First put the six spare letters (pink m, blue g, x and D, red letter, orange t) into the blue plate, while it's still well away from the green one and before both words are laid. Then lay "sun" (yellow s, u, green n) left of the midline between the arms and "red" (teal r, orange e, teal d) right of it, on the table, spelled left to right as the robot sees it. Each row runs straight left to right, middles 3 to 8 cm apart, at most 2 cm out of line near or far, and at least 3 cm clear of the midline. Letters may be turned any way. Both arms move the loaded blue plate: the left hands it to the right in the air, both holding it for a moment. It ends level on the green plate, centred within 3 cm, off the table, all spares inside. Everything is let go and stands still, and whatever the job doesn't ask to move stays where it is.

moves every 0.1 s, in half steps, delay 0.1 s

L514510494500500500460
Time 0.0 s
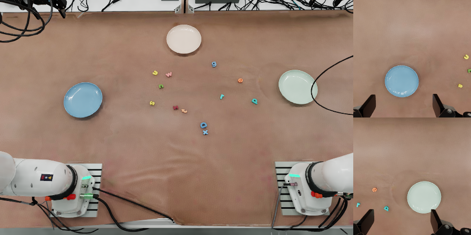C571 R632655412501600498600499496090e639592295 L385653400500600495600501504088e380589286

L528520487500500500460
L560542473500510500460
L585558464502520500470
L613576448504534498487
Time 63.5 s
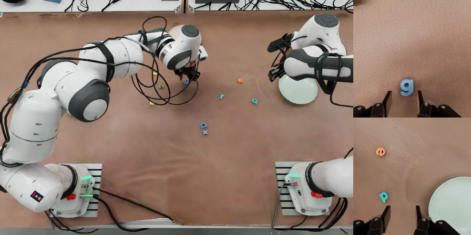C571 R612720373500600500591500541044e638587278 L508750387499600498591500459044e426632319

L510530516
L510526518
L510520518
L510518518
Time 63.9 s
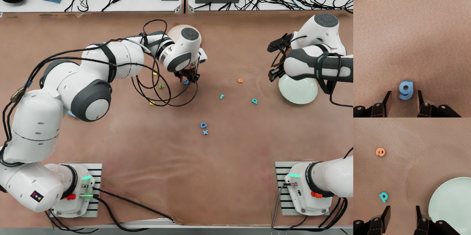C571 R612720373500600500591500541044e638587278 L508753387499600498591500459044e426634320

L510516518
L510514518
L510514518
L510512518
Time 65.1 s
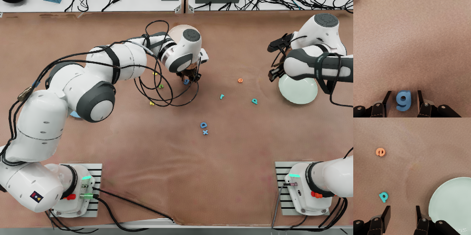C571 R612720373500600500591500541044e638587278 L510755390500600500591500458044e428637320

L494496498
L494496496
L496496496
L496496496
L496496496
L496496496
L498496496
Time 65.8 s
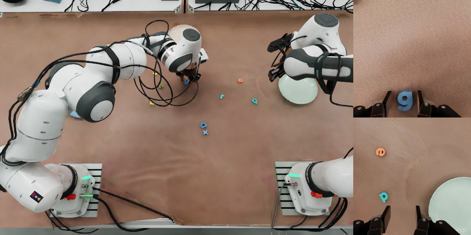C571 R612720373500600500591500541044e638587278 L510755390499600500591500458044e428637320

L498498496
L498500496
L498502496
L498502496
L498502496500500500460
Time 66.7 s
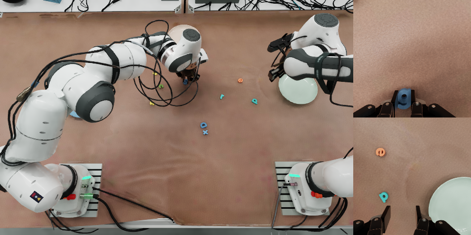C571 R612720373500600500591500541044e638587278 L509755389499600499591501458023e428637320

L502500502500500498477
L502500502500500498477
hold
hold
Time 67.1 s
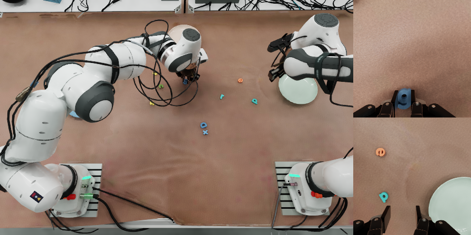C571 R612720373500600500591500541044e638587278 L509755389499600500591501458023e427636320

hold
hold
L504482498
L502462498
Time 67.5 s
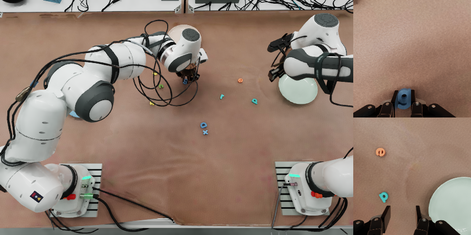C571 R612720373500600500591500541044e638587278 L509755390499600500591500458023e427636320

L488426498
L472396493502500502490
L422386485502498502490
L378388474502498504490
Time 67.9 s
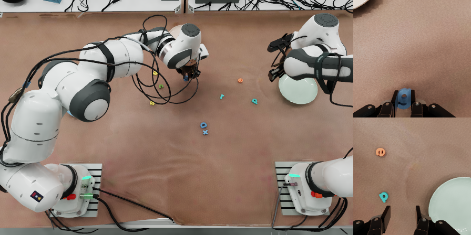C571 R612720373500600500591500541044e638587278 L509746391501600502591500458023e425630319

L335418465502498504490
L311444459504500502490
L301472454504500500490
L301488450504500500490
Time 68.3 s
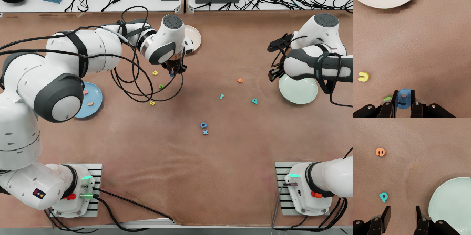C571 R612720373500600500591500541044e638587278 L488733389499600505591503459023e413613312

L305494452504498500490
L311494457506498498490
L315490461506498498490
L317488465508500498490
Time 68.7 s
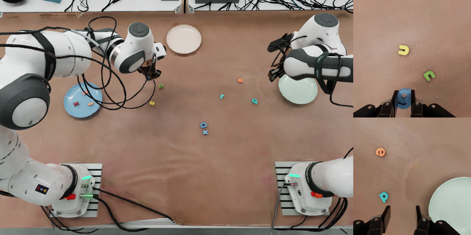C571 R612720373500600500591500541044e638587278 L459734384498600507591505460023e401600303

L319484467508500498490
L321482471508498498490
L322482473508498496490
L324482475508498496490
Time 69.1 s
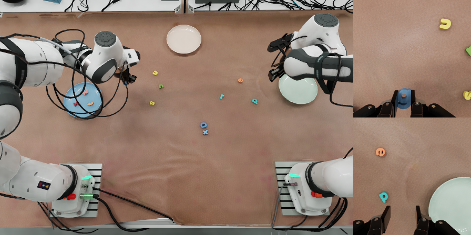C571 R612720373500600500591500541044e638587278 L427734378497599511592507461023e390592292

L324482477508498496490
L324482477508498498490
L326484479510498498490
L326486483510498498490
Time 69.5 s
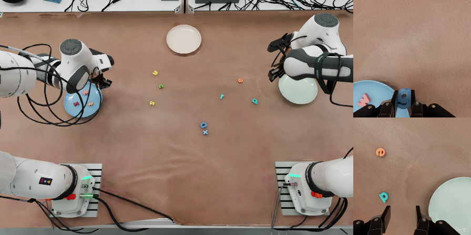C571 R612720373500600500591500541044e638587278 L399734374496599514592509462023e383588284

L330500485510500498490
L332516487510500498490
L364544494510500498490
L392568498508498498490
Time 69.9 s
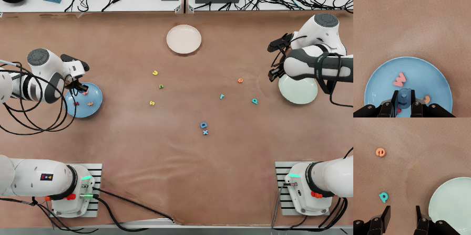C571 R612720373500600500591500541044e638587278 L373737369497598518592510463023e378588282

L436576509
L466578517
L484566526
L491552530
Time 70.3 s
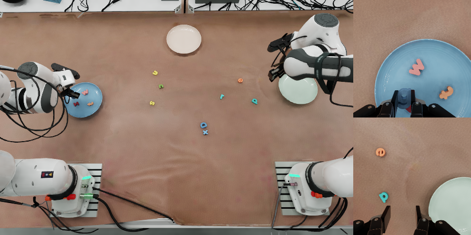C571 R612720373500600500591500541044e638587278 L366746366497598520593510464023e376590289

L491532536
L491516538
L489506538
L489502536
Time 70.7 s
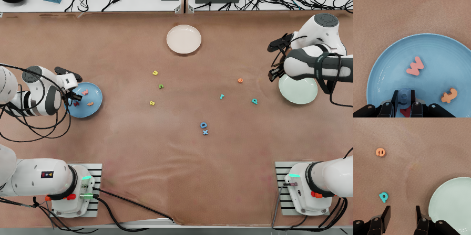C571 R612720373500600500591500541044e638587278 L367750366498598519593510464023e376592295

L489502536
L489502534
L491504530
L496506518
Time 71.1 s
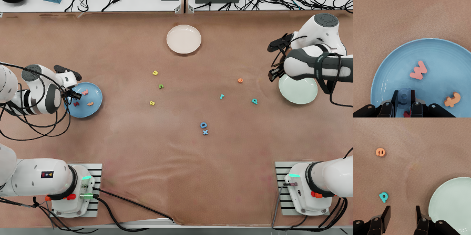C571 R612720373500600500591500541044e638587278 L366750368497598521593510464023e376592295

L498508508
L500504500
hold
L502496496
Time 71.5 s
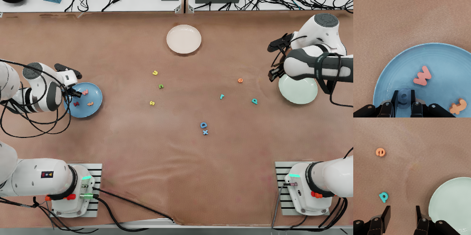C571 R612720373500600500591500541044e638587278 L365751370497598520593510464023e376593298

L502494496
L502494496
L502494496
L502494498
L502494498
L502494498
L502494498
L502494498
L502496498
L502498498
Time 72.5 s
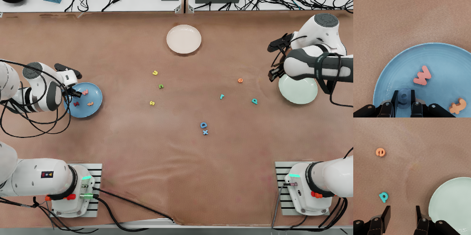C571 R612720373500600500591500541044e638587278 L365750371497598520593510464023e376593298

L502500496
L502500496
L502500496
L500500496
L500500496
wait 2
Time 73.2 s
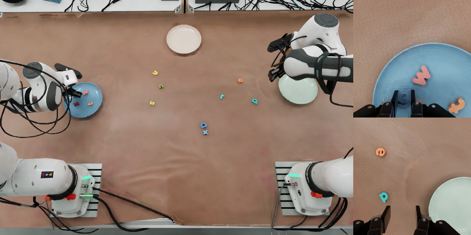C571 R612720373500600500591500541044e638587278 L366750370497598520592510463023e376593297

hold
hold
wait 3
L498502500500500500514
L498502500500500500510
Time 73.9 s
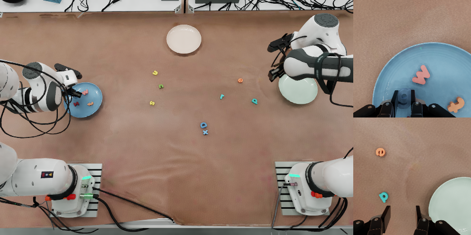C571 R612720373500600500591500541044e638587278 L366750370497598520593510463023e376593297

L498502500500500500510
hold
hold
hold
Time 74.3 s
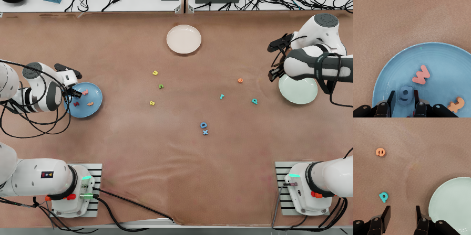C571 R612720373500600500591500541044e638587278 L366750370497598520593510463033e376593297

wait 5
L498482500
L498464500
L514428496500498500509
L528398491498496500509
L574388473496492498509
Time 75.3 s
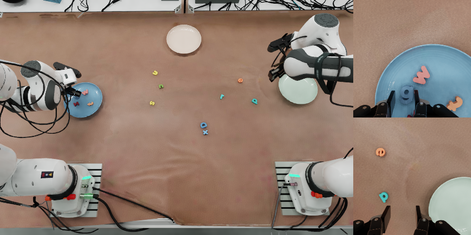C571 R612720373500600500591500541044e638587278 L366745371497598519593510464042e377591290

L617388458496490498500
L653416443496488500500
L671444435496488500500
L673470435496486502500
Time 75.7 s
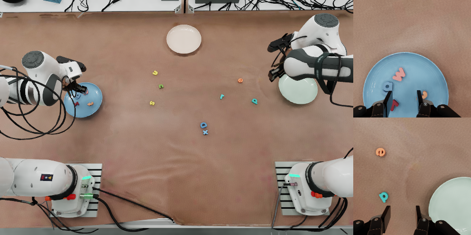C571 R612720373500600500591500541044e638587278 L382733366499599517595507469042e379586275

L669488437494486502500
L667494443494486502500
L667496447494486502500
L671494451494484500500
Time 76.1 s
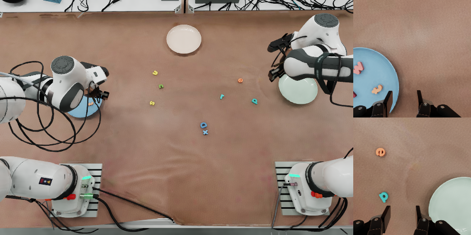C571 R612720373500600500591500541044e638587278 L411731355498599514597506475042e384586267

L675492455494484498500
L681492457494484498500
L685498457492484498500
L689504457490482498500
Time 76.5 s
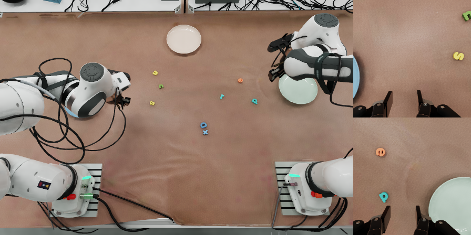C571 R612720373500600500591500541044e638587278 L432729347497599513598505480042e387586266

L693508457488482498500
L695512458488482498500
L695512458488484498500
L695514460490484498500
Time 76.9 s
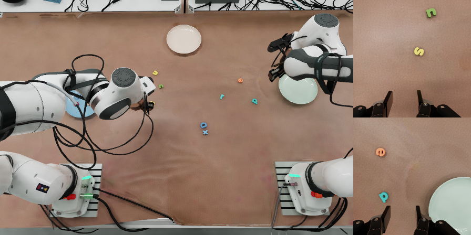C571 R612720373500600500591500541044e638587278 L461728337499600509599502489042e394588273

L693514461490484500500
L693514461492484500500
L693514463492484502500
L693516463492484502500
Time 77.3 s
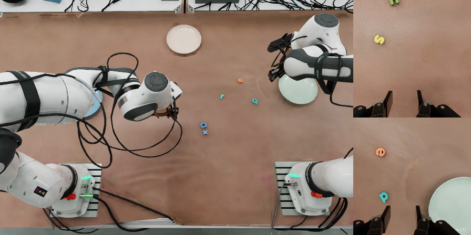C571 R612720373500600500591500541044e638587278 L487728329500600505600500496042e403592283

L695518464494484502500
L693526465494486502500
L691534467496484502500
L662552479496486502500
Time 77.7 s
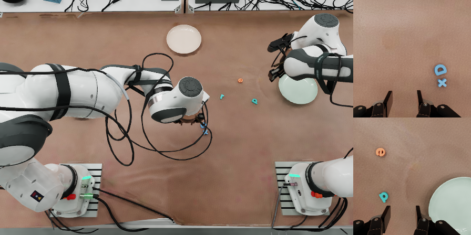C571 R612720373500600500591500541044e638587278 L513728320501600500600499502042e415600291

L638568491498488504500
L592576506502492504500
L556574517504494504500
L530554521506494504500
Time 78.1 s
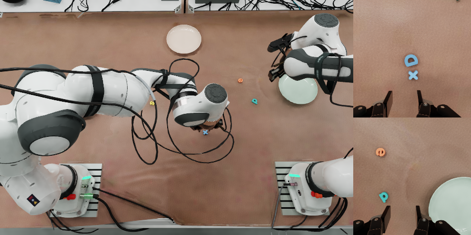C571 R612720373500600500591500541044e638587278 L529736315501600497600499505042e425609296

L520532522506494504500
L518514522508496502500
L516508520508496502500
L514508518508496502500
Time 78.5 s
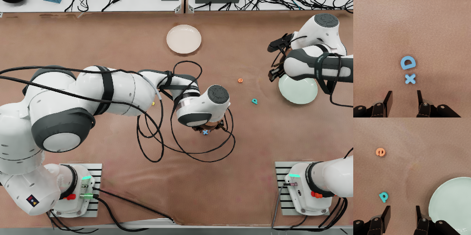C571 R612720373500600500591500541044e638587278 L529739316501600496600499506042e428612298

L512510516508496502500
L510512512506498502500
L508512508
L504510504
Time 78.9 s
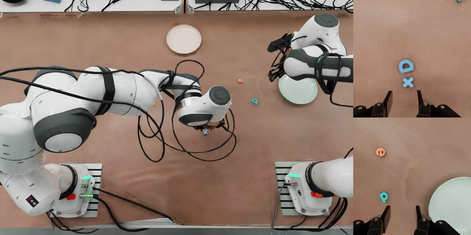C571 R612720373500600500591500541044e638587278 L530739318501600499600499507042e429613298

L502504502
hold
L498496500
L498496500
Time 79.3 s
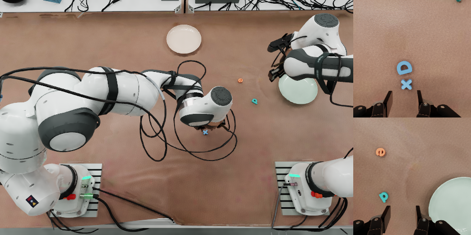C571 R612720373500600500591500541044e638587278 L531741318500600499600500507042e430615299

L496496500
L496496500
L496496500
L496496500
L496496500
L496496500
L496496500
L496496500
L496496498
L496498498
hold
L496500498
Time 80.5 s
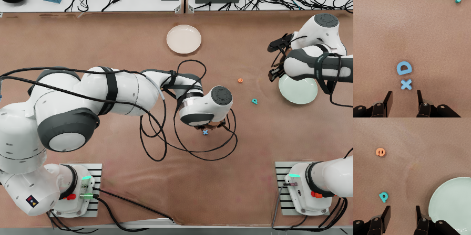C571 R612720373500600500591500541044e638587278 L531740319500600500600500507042e430614299

L496502498
L496502498
L498518498
L500534498
L502550500
L508564502
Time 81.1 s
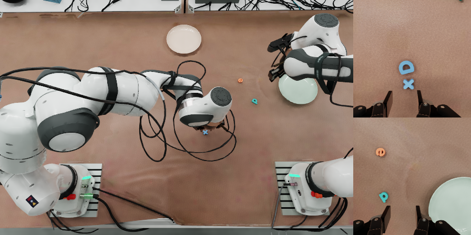C571 R612720373500600500591500541044e638587278 L529742318499600499600501506042e430615299

L514568502
L518568502
L520556500
L522546502
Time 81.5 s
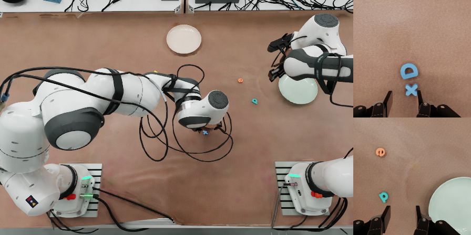C571 R612720373500600500591500541044e638587278 L528750318498600499600502506042e431617300

L522536502
L524530504
L524524504
L524520504
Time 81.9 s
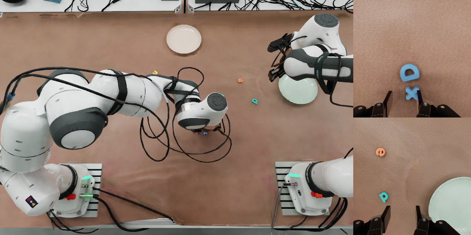C571 R612720373500600500591500541044e638587278 L528752318498600499600502506042e432619301

L524518506
L524516506
L524516506
L522516504
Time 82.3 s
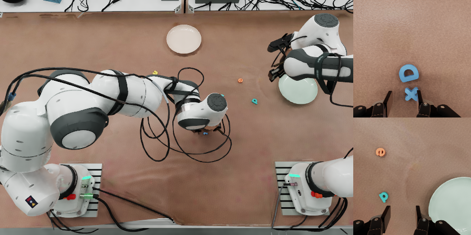C571 R612720373500600500591500541044e638587278 L529753318499600499600501506042e433619301

L518514502
L512508502
L506502502
hold
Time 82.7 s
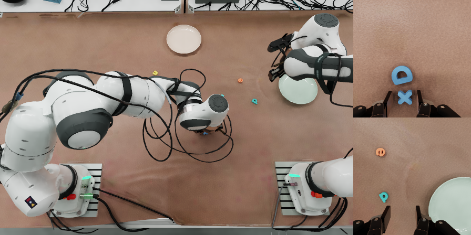C571 R612720373500600500591500541044e638587278 L532755318500600499600500507042e435622301

L496494502
L494494500
L494496500
L494496500
L494496500
L494496500
L494496500
L494496500
L494496500
L494496500
L492496498
L492498498
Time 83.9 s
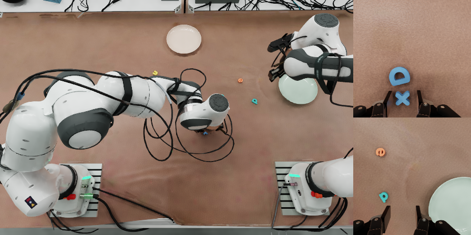C571 R612720373500600500591500541044e638587278 L532755318501600499600499507042e435622301

L492500498
L494500498
L496500500
hold
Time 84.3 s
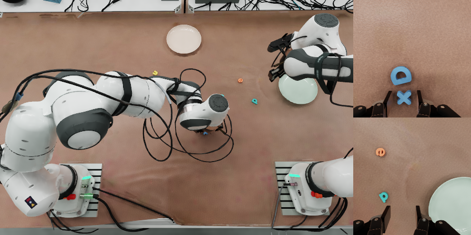C571 R612720373500600500591500541044e638587278 L531755318500600500600500507042e434621301

hold
hold
hold
L500500500500500500460
L500500498500500500460
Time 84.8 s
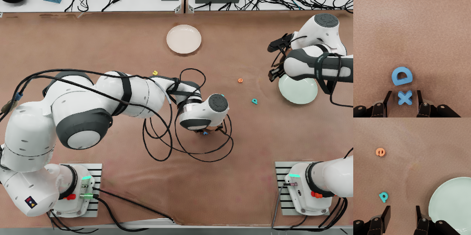C571 R612720373500600500591500541044e638587278 L531755318500600500600500507041e434621301

L500500498500500500460
L500500498500500500476
L500500498500500500478
L500500498500500500478
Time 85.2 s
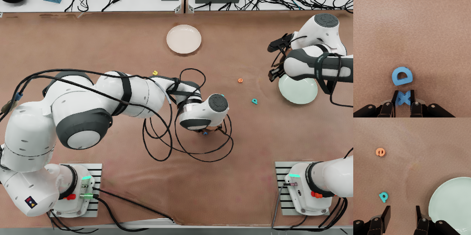C571 R612720373500600500591500541044e638587278 L531754318500600500600500507022e434620301

L500500498500500500478
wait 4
L502482500
L502464500
L490426504
L478396506
L434386519
L393386528
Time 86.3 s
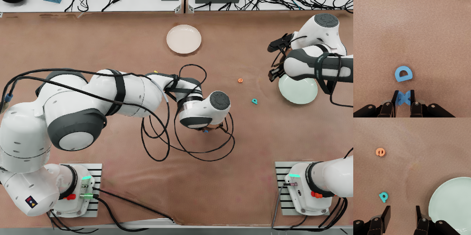C571 R612720373500600500591500541044e638587278 L530746320500600502600500507022e430616299

L351416539494498500490
L325444545494498500490
L317470547494498498490
L321486545494498496490
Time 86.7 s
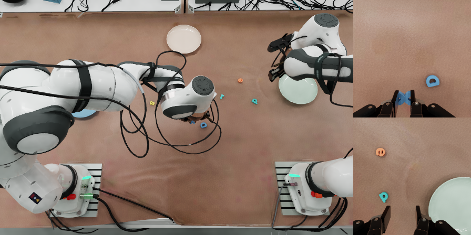C571 R612720373500600500591500541044e638587278 L511733328497600502600502508022e417603295

L327494543496500494490
L333494543496500492490
L339490545498500492490
L341488549498498492490
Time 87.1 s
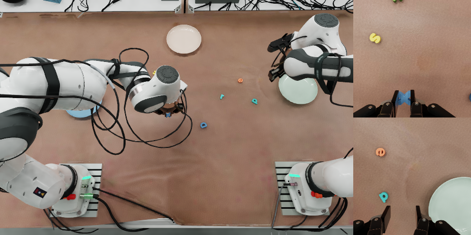C571 R612720373500600500591500541044e638587278 L479734336496600499600504509022e403594289

L341486553500498492490
L343484557502498492490
L345484559502500490490
L347484559502500490490
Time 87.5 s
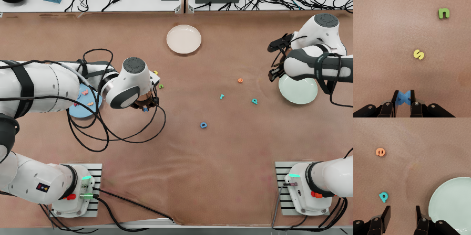C571 R612720373500600500591500541044e638587278 L453734344496600498599504510022e395589282

L347486561502500490490
L347486563504500492490
L349486565504498492490
L351486565504498492490
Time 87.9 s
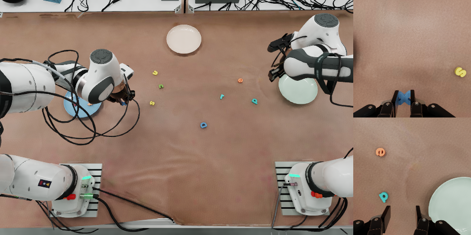C571 R612720373500600500591500541044e638587278 L430733351496600498599504510022e389587278

L351490567504500490490
L349494571504500492490
L351514571504500492490
L355532571504500494490
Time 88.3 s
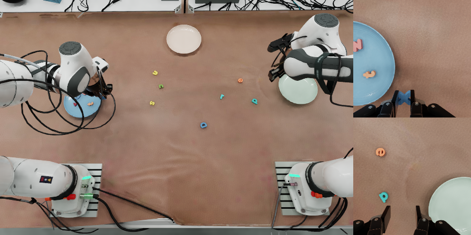C571 R612720373500600500591500541044e638587278 L402733360498600498599503512022e384587279

L383564564504502494490
L411594556
L451600547
L479596542
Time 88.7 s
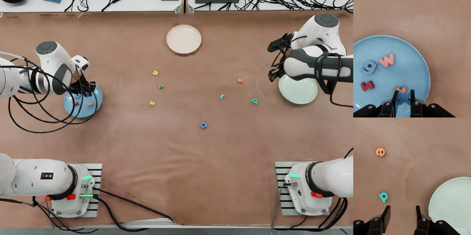C571 R612720373500600500591500541044e638587278 L386740364500600499599500514022e381589285

L495574540
L497554542
L497530540
L495516538
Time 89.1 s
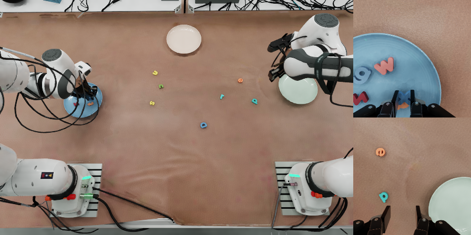C571 R612720373500600500591500541044e638587278 L385751364500600498599500513022e380592296

L495506538
L495504536
L495504536
L495504534
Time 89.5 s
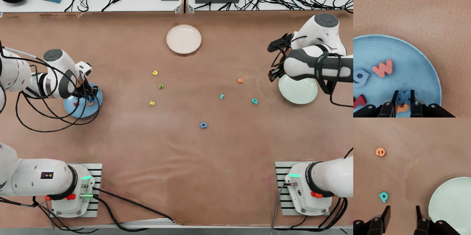C571 R612720373500600500591500541044e638587278 L385751366500600498599500513022e380593297

L495506528
L496508520
L498508510
L500506504
